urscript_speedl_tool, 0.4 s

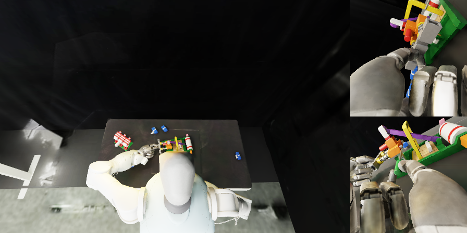R 19 1297 427, -23 -18 96, 95 -25 18, 11, tips -33 -86 198, -30 -101 197, -18 -76 102, 2 -77 94, 20 -85 82. L -115 1295 542, 99 -1 17, -7 89 45, 0, tips -38 96 187, -39 101 188, -20 77 100, 0 79 94, 18 86 83. Camera 1366, 1 84 54, 100 -1 0

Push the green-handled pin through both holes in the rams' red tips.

speedl(in_tool([0.000, 0.000, 0.000, 0.00, 0.00, 0.00]), a=5) # right
rq_move(255) # right
set_thumb([0.000, 0.000, 0.000]) # right
set_index([0.000, 0.000, 0.000]) # right
set_middle([0.000, 0.000, 0.000]) # right
set_ring([0.000, 0.000, 0.000]) # right
set_little([0.000, 0.000, 0.000]) # right
speedl(in_tool([0.000, 0.000, 0.007, 0.00, 0.00, 0.00]), a=5) # left
rq_move(255) # left
set_thumb([0.000, 0.000, 0.000]) # left
set_index([0.000, 0.000, 0.000]) # left
set_middle([0.000, 0.000, 0.000]) # left
set_ring([0.000, 0.000, 0.000]) # left
set_little([0.000, 0.000, 0.000]) # left
